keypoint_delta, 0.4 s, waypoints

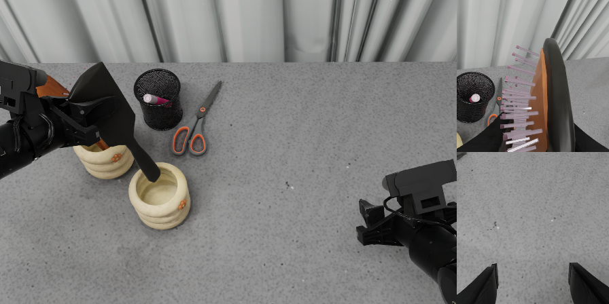R 227 657 271, -19 70 68, 97 1 26, 54. L -186 552 379, 58 40 71, 81 -34 -47, 26. Camera 861, -1 88 48, 100 1 0

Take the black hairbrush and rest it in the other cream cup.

R500501502497500500506499502 L499498500479509513522491488
